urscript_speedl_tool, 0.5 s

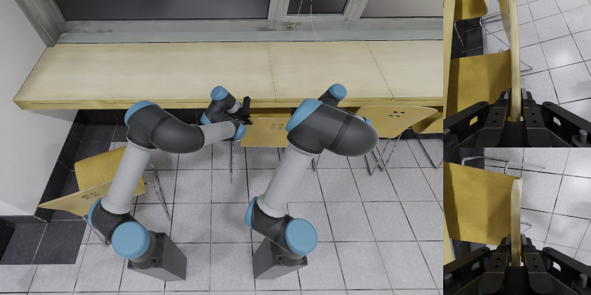R 446 1021 824, -22 96 17, 10 20 -97, 11. L 151 1023 834, 60 80 7, -16 20 -97, 12. Camera 1090, 0 84 54, 100 1 0

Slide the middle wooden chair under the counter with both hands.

speedl(in_tool([0.027, -0.017, -0.003, 0.00, 0.00, 0.00]), a=5) # right
rq_move(255) # right
speedl(in_tool([0.015, -0.023, 0.016, 0.02, -0.01, -0.01]), a=5) # left
rq_move(255) # left
